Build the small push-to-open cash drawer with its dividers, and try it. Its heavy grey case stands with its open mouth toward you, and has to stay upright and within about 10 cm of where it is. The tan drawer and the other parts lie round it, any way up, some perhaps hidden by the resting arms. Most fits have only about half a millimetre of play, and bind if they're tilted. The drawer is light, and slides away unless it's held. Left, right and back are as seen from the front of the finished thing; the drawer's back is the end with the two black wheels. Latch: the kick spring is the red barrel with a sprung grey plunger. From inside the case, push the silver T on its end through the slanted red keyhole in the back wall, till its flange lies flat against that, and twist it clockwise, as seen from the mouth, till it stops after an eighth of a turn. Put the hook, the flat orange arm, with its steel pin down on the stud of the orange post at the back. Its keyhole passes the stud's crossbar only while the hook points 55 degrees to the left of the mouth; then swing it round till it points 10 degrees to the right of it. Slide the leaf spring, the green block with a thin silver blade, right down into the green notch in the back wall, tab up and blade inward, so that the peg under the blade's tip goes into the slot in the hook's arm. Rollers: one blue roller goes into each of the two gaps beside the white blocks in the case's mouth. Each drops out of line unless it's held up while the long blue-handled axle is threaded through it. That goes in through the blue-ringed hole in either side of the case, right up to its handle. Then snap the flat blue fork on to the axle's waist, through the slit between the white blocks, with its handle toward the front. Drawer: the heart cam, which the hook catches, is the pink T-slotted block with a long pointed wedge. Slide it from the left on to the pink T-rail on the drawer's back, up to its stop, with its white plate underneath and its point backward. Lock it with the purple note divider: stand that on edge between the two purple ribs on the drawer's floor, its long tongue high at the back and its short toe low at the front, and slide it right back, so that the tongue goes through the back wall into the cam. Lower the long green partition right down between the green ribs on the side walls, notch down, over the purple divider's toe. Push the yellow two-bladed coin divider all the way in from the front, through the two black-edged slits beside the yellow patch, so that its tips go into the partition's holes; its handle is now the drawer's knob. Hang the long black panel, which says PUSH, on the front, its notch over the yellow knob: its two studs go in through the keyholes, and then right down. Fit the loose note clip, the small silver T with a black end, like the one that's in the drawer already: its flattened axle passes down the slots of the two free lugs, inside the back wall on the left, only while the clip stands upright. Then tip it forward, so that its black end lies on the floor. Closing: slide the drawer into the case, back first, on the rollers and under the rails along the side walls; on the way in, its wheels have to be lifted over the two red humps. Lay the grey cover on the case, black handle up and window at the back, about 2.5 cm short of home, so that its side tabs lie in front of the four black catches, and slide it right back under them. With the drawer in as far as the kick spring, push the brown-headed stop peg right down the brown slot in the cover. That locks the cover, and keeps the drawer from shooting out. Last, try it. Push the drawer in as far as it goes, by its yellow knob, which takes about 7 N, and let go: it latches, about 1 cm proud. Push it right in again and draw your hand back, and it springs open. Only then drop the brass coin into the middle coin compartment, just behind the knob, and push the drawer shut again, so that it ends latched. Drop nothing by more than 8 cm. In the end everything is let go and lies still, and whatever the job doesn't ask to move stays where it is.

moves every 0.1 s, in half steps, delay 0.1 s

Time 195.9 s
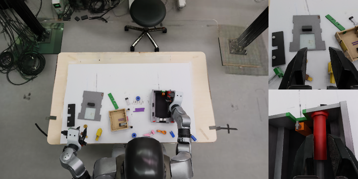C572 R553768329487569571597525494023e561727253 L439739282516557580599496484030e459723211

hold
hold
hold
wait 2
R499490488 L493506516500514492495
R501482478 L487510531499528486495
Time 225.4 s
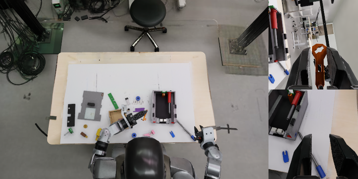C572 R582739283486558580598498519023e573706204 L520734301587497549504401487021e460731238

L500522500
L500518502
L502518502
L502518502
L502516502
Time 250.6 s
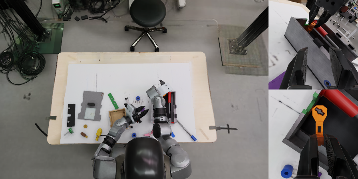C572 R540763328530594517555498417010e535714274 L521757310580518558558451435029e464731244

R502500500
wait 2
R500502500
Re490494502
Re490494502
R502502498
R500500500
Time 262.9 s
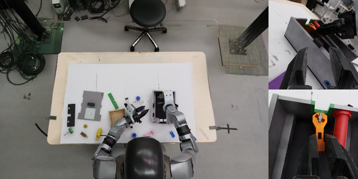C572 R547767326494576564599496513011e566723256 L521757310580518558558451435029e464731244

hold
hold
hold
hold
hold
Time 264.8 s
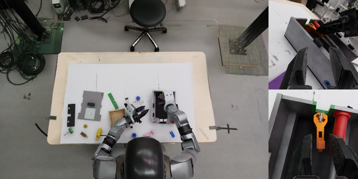C572 R547765325492577563599497516022e568722256 L521757310580518558558451435029e464731244

R505468470
R504462466
R505474476
R501488488
R504500494
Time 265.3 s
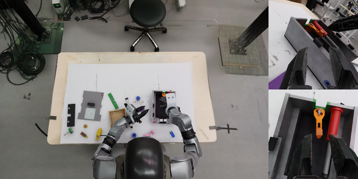C572 R548758320492577563599497516022e570723253 L521757310580518558558451435029e464731244

R504502494
R504502494
R504504494
R504504494
R504504494
R504504494
R504504494
R504504496
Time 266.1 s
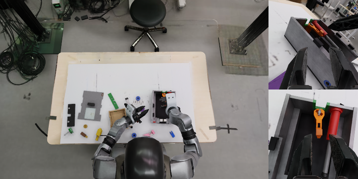C572 R548758320492577563599497516022e570723253 L521757310580518558558451435029e463731244

R502504498
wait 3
L470502491495504512506
L441504485489508525506
L441502483489508523500
L443502483487508523500
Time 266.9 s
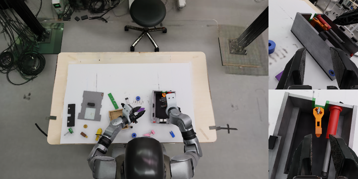C572 R548758319492577563599497516022e570723253 L515758309579527554560456434033e458729244

L435502481487508525500
L437504485487506523500
L439502483487506523500
L431502481487508525500
L435502485489506523500
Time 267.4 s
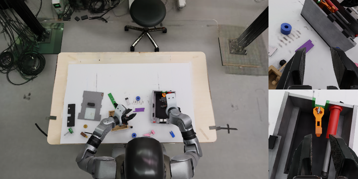C572 R548759319492577563599497516022e570723253 L502759305576546546564462433034e447723244

L435502485487506523500
L429502483487508527500
L433500487489506525500
L435498489489506523500
L427500487489506525500
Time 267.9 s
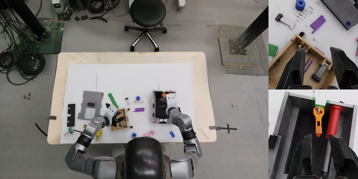C572 R548759319492577563599497516022e570723253 L488760300568564535565468431034e439714244

L430500491491506524500
L431498489491506524500
L421500490489508531500
L427502489491506526500
L425504490491506526500
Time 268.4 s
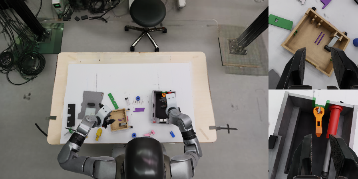C572 R548759319492577563599497516022e570723253 L474761296557579524565475429034e434706245

L417506488489506531500
L422502492491504528500
L421502490491504528500
L413504486490504533500
L420500492491504530500
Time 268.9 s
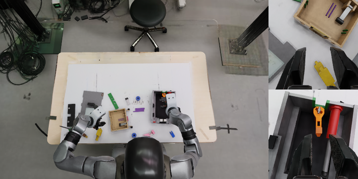C572 R548759319492577563599497516022e570723253 L460762292543589514564481426034e432700246

L417502490491504530500
L409502486490506533500
L417500490493504528500
L417500490493506530500
L409500488492506532500
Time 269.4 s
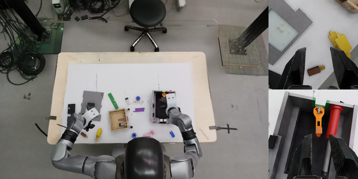C572 R548759319492577563599497516022e570723253 L445764288525597504561487422034e431696247

L415498490491504530500
L413498488491504530500
L413496488492506532500
L413496488493506530500
L438494493497502522500
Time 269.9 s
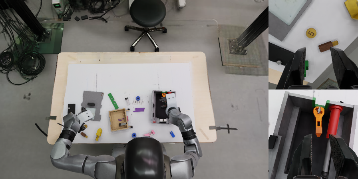C572 R548759319492577563599497516022e570723253 L431765284506600495557492418034e431694248

L446492495499500518500
L448492496497498518500
L446492497497500518500
L450492498499498518500
L458494496499498514500
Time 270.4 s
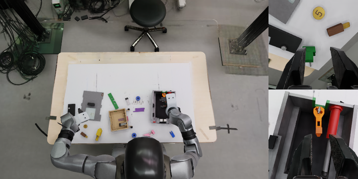C572 R548759319492577563599497516022e570723253 L424766282495599491554495416034e431694248

L462492500501498512500
L464492500501498512500
L468490502501498512500
L466490502501498512500
L466490500500496510500
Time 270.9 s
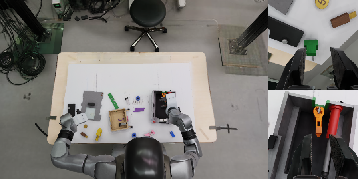C572 R548759319492577563599497516022e570723253 L420766281490599489552496415034e431694248

L470492499500496508500
L476490503502496506500
L480490503502496506500
L480490503504496506500
L480490503502496506500
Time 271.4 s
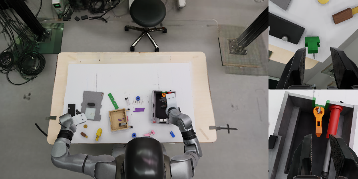C572 R548759319492577563599497516022e570723253 L418766281488599488552496415034e431695248

L480490503502494506500
L480490503502494506500
L480490503502494506500
L480490503502496506500
L480490503502496506500
L480490503504496506500
L480490505504496506500
L480490503502494506500
L480488503502494506500
L480488505502494506500
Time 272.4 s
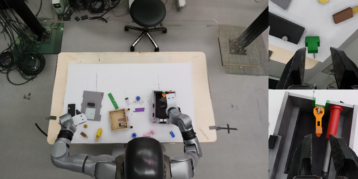C572 R548759319492577563599497516022e570723253 L418766281488599488552496414034e431695248

L482490503502496506500
L480490503502494506500
L480490503504496506500
L480490503502494506500
L472504501502494506500
L462516500502492508500
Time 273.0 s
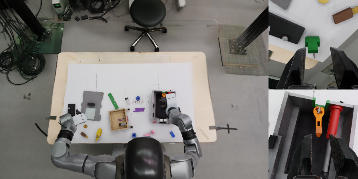C572 R548759319492577563599497516022e570723253 L418767281488599488552496415034e431695249

L462514500502492510500
L460510498502492510500
L464508498502494510500
L464510500502494508500
L468504500502494508500
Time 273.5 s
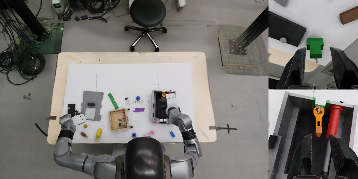C572 R548759319492577563599497516022e570723253 L416772280487598488553497415034e432699250

L470502499502494508500
L472500499502494508500
L474502499502496508500
L474502499502496508500
L476502499502496506500
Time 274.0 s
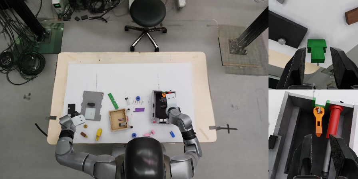C572 R548759319492577563599497516022e570723253 L414774280486598488553498416034e433701250

L476500499502494506500
L476496499502494506500
L476492499502494506500
L478490499502496506500
L478490501502496506500
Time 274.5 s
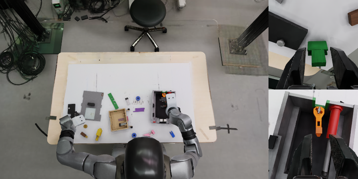C572 R548759319492577563599497516022e570723253 L414776280486598489554498416034e434702251

L478490499502496506500
L478490499500494506500
L478490499500494506500
L478490499500494506500
L478492497500496506500
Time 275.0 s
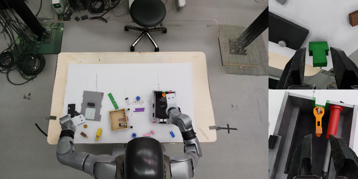C572 R548759319492577563599497516022e570723253 L414776281486598489553498416034e434702251

L478492497502496506500
L480492499502496506500
L480490499502494506500
L478490497500494506500
L478490499502494506500
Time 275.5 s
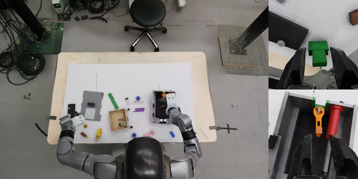C572 R548759319492577563599497516022e570723253 L414776280486598489553498415034e434702251

L478490497500488506500
L480490497500484506500
L480490497500484506500
L480490497500488506500
L482490499500492504500
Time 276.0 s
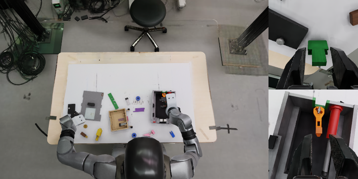C572 R548759319492577563599497516022e570723253 L414776280485598487556498418034e434702251

L480490499502494504500
L480490499502494504500
L482490499502494504500
L480490497502494506500
L480490499502494506500
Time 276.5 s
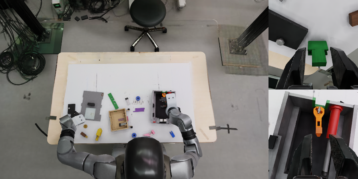C572 R548759319492577563599497516022e570723253 L414776280486598487557497418034e434702251

L478490497502494506500
L478490497500492506500
L478490499500494506500
L478490499502494506500
L480492497502494504500
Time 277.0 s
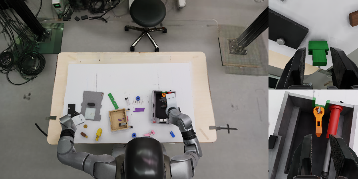C572 R548759319492577563599497516022e570723253 L414776280486598487557498418034e434702251

L480492497502494504500
L478490499502494506500
L478490497500494506500
L480490497500494506466
L480490497502492506466
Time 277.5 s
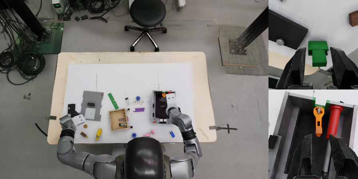C572 R548759319492577563599497516022e570723253 L414776280486598487557498418023e434702251

L480490497502494506477
L480492497502494504477
L478490499500494504477
L478490499500494504490
L480490499500494506490
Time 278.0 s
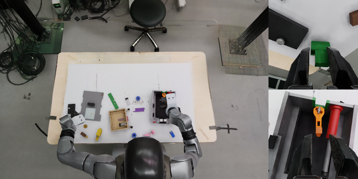C572 R548759319492577563599497516022e570723253 L414776280486598487557497418023e434702251

L482492497502494506490
L482492497502494506490
L480492497502494506490
L478490497500494506490
L478490497502494506490
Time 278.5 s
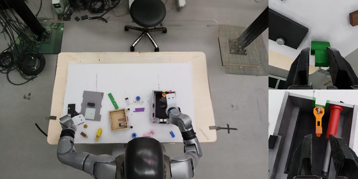C572 R548759319492577563599497516022e570723253 L414776280485598487557498418023e434702251

L480490497502494504490
L482490499502494504490
L480490497500494506490
L480490497500494506490
L478490497500494506490
L480490499502494504490
L480490499502494504490
L480490499502494504490
L484476501502494504514
L488462503502496504511
L494454504502496504509
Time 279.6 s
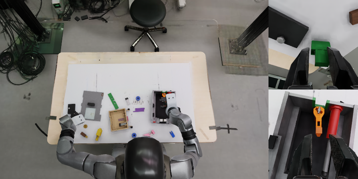C572 R548759319492577563599497516022e570723253 L414774280485598487557498418028e434701251

L496454502
L498454502500494502500
L496452504500494502500
L492466504502494502500
L488478505504494504500
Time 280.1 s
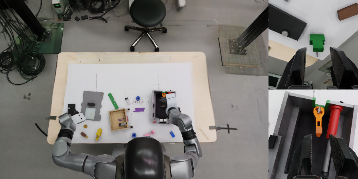C572 R548759319492577563599497516022e570723253 L416767280486598486556496417032e432696250

L484486505504494504500
L480488503502494506500
L480488501502494506500
L482488503502494504500
L482490503502494504500
L480490501502494506500
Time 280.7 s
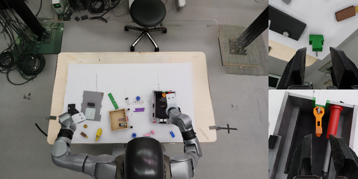C572 R548759319492577563599497516022e570723253 L417766281487598486556496417032e431695249

L480490503504494506500
L480490503504494506500
L480490501502494506500
L480488501502494504500
L480488501502494504500
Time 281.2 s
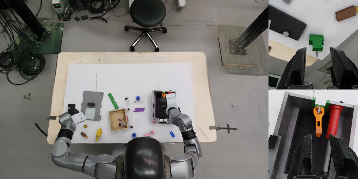C572 R548759319492577563599497516022e570723253 L417766281487598486556496417032e431695249

L482490503502494504500
L480488503502494506500
L480488503504494506500
L480490503502494506500
L480490501502494506500
L478496497502496506514
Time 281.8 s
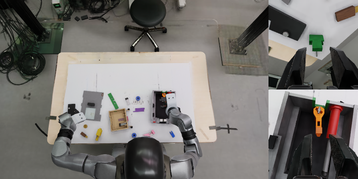C572 R548759319492577563599497516022e570723253 L417766281487598486556496417032e431695249

L478502493502500506514
L476504493502500506508
L476502493504500506500
L476502493502500506500
L478502493
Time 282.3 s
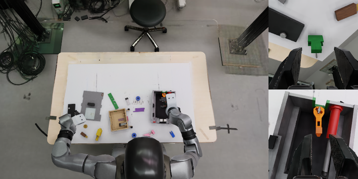C572 R548759319492577563599497516022e570723253 L416768279486598487553496416046e431695249

L478500497504500506500
L478500495502498506500
L480496497502496504500
L480492501502496504500
L480492501502496506500
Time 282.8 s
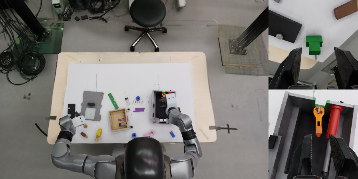C572 R548759319492577563599497516022e570723253 L416769278486598487551496414046e431696248

L480490501502494506500
L480490499502494506500
L480490501502494506500
L478490501502494506500
L478490501502494506500
L480490501502494506500
L480490501502494506500
L480490501502494506500
L480490501502494506500
